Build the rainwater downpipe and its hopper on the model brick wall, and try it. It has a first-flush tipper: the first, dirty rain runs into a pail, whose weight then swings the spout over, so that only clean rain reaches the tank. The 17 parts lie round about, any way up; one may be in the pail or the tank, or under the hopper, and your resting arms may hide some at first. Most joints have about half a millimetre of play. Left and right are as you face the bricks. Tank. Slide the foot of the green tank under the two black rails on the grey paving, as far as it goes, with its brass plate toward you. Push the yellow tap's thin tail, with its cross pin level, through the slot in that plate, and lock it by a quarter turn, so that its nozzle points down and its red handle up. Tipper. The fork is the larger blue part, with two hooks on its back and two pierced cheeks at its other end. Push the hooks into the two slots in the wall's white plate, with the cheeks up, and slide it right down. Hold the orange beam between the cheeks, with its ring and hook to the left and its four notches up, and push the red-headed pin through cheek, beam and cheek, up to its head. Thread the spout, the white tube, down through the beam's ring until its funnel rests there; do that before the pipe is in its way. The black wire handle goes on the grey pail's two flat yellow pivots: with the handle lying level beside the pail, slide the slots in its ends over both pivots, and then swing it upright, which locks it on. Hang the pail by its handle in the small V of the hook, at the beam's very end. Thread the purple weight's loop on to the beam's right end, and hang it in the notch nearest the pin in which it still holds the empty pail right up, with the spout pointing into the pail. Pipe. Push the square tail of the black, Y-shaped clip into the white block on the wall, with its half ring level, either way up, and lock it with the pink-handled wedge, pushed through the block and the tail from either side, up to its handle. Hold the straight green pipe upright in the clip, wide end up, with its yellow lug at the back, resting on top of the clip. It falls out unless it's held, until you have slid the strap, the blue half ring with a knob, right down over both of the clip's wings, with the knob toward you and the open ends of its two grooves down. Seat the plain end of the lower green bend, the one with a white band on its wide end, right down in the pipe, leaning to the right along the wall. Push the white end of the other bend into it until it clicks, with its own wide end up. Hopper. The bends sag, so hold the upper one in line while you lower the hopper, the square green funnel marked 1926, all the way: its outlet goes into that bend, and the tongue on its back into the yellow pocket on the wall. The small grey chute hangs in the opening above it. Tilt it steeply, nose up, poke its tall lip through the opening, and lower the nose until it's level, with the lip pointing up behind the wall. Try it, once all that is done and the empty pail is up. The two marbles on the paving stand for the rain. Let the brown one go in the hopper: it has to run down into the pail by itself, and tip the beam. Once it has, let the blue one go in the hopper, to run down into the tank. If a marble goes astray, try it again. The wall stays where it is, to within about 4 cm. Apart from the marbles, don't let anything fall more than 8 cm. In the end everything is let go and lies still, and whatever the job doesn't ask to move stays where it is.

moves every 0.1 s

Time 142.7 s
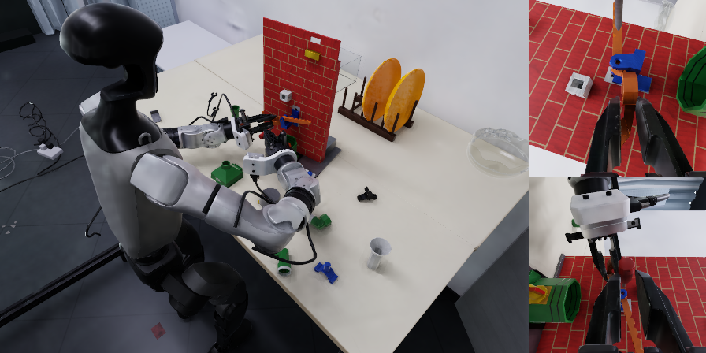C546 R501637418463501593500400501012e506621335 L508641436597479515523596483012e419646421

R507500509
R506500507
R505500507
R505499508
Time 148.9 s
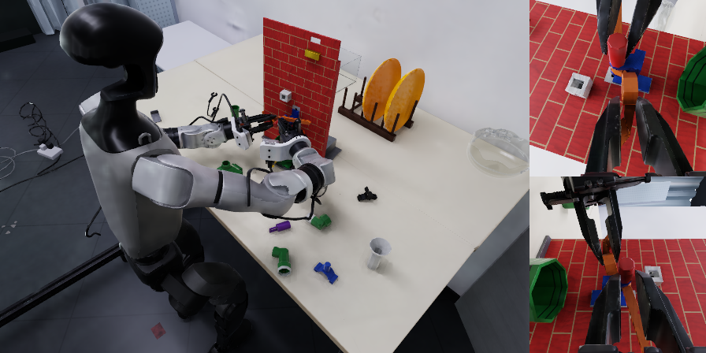C546 R510637430464500593501400501012e507620353 L508641436597479514524596483012e419646421

hold
hold
L500500500500500500514
L500500500500500500514
L500500500500500500511
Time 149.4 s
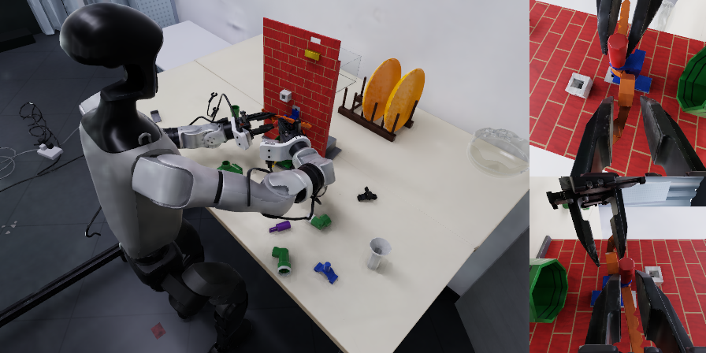C546 R510637430463500593501400501012e507620353 L508641436597479514524596483024e419646421

hold
hold
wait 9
R500500501
R501499502
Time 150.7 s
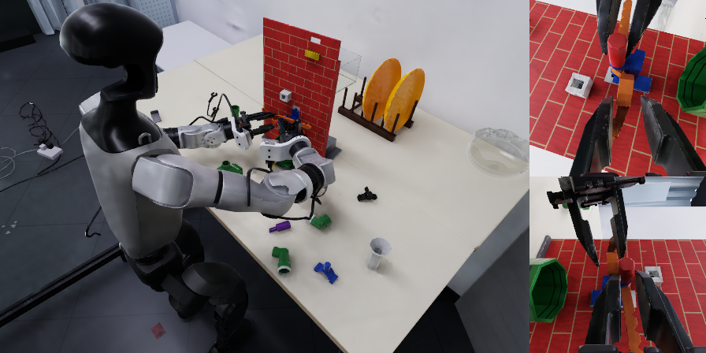C546 R510637430463501593501400501012e507620353 L508641436597479514524596483025e419646421

R501500502
R501500502
R501500502
R502500502
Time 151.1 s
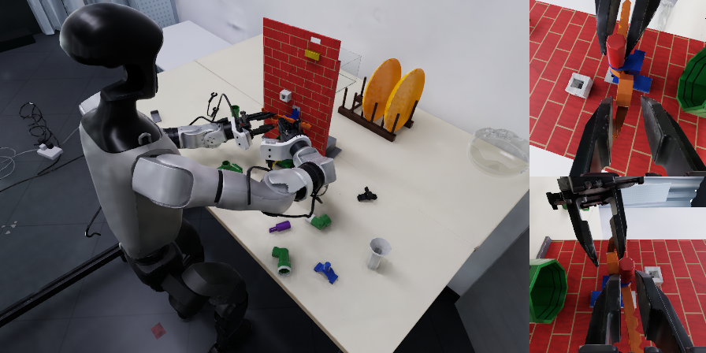C546 R510637430463501593501400501012e507619354 L508641436597479514524596483025e419646421

R502500503
R502500502
R500500500500500500490
hold
